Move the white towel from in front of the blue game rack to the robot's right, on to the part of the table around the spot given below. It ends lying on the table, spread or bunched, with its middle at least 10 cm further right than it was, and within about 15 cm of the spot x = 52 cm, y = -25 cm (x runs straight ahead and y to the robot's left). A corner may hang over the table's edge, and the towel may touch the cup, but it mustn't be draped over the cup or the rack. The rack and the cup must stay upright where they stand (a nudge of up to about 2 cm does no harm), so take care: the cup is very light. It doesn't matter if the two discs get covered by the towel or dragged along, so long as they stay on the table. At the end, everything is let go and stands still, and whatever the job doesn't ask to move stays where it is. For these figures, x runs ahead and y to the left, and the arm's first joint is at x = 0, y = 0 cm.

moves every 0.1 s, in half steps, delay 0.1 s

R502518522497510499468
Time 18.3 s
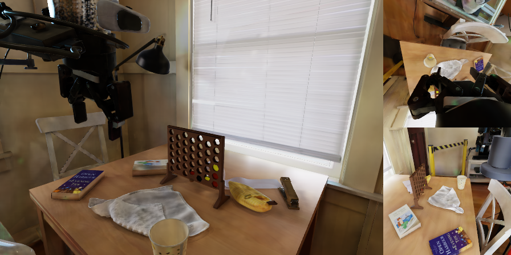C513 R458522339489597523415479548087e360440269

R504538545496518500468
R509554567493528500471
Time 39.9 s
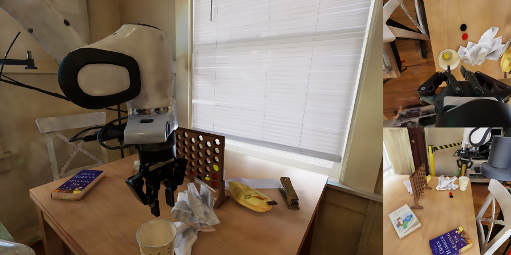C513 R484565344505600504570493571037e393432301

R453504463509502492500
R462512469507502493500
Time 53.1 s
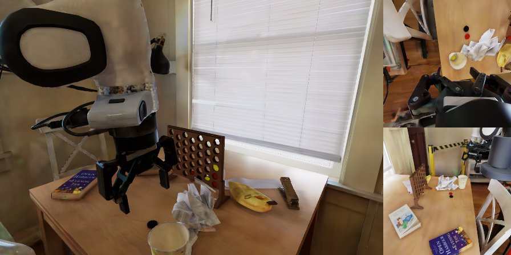C513 R480555335507599509570488571087e380432288

R503502501
R504502502
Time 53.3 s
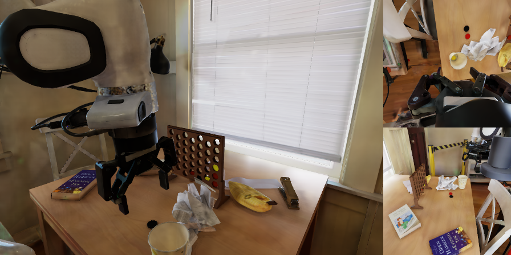C513 R480555335507599509570489570087e380432288

R504502502
R504502502
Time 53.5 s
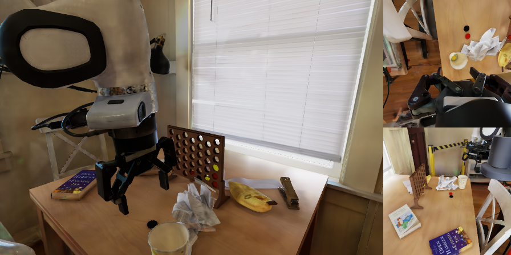C513 R479555335507599509570489570087e380432288

R504500502
R504500502
R504500502
R504500502
hold
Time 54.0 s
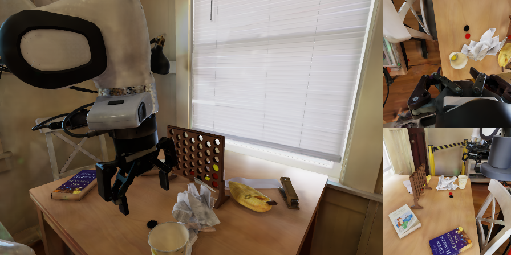C513 R480555335507599509570489570087e380432288

hold
hold
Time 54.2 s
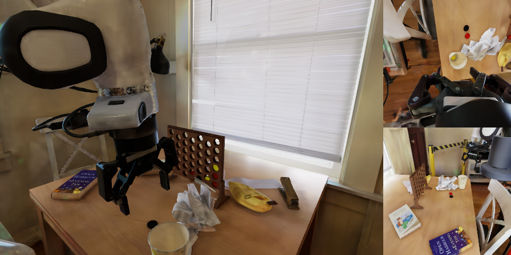C513 R480555335508599509570488570087e380432288

hold
hold
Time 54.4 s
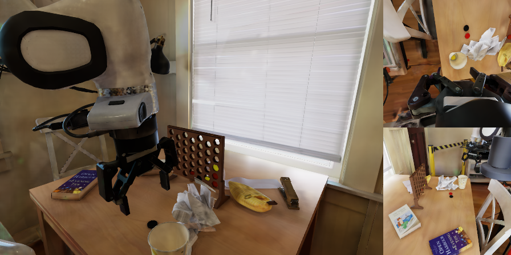C513 R480555335508599509570488570087e380432288

hold
hold
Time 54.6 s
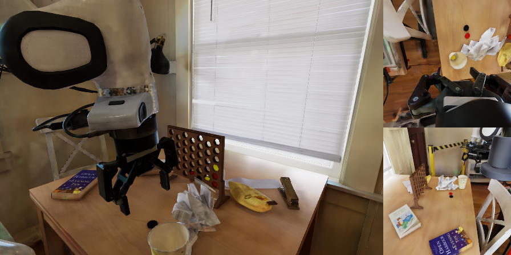C513 R480555335508599509570488570087e380432288

hold
hold
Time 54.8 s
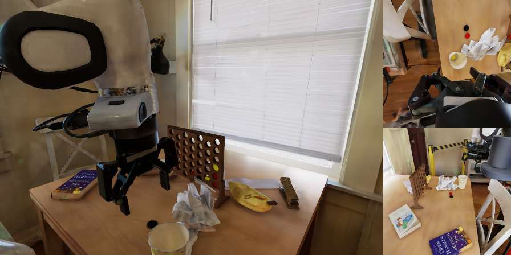C513 R480555335508599509570488570087e380432288

hold
hold
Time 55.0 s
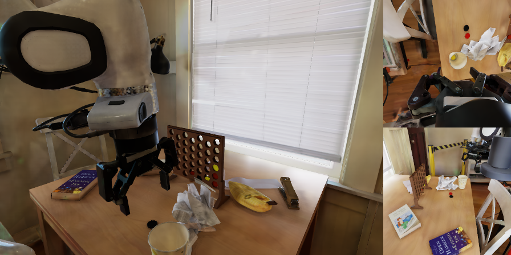C513 R480555335508599509570488570087e380432288

hold
hold
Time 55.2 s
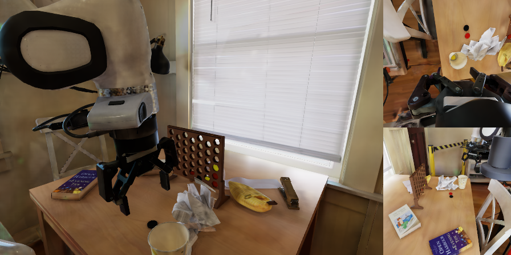C513 R480555335508599509570488570087e380432288

hold
hold
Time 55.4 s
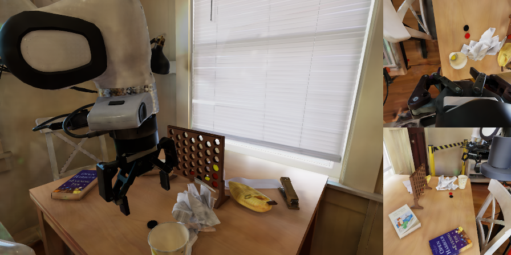C513 R480555335508599509570488570087e380432288

done
